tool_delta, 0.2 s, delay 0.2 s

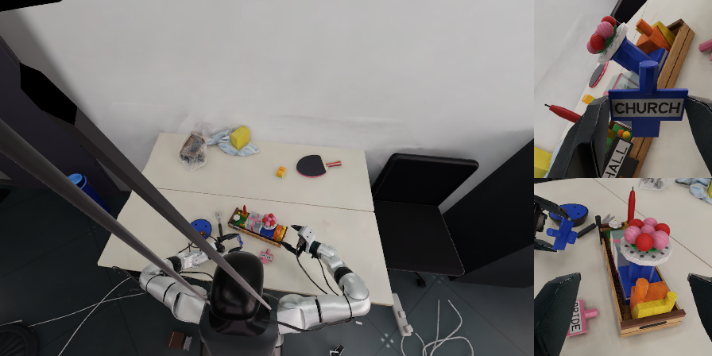R 108 867 406, -79 26 56, 58 0 81, 75. L -88 933 404, 89 10 44, 21 76 -61, 53. Camera 1012, 2 79 62, 100 -3 0

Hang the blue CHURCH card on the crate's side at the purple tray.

R500500500500500500501 L494484537554484434486
